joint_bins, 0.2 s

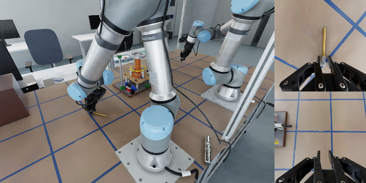R joints 60 -103 133 -135 -82 -30, 440 -426 157, 26 1 -97, 3 -100 0, 29. L joints -63 -101 -131 -34 91 171, 451 462 23, 4 4 -100, -58 81 1, 28. Camera -235 641 579, 66 -52 -54, -63 -78 -1

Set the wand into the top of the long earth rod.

128 128 128 128 128 128 83 128 127 128 130 128 128 81
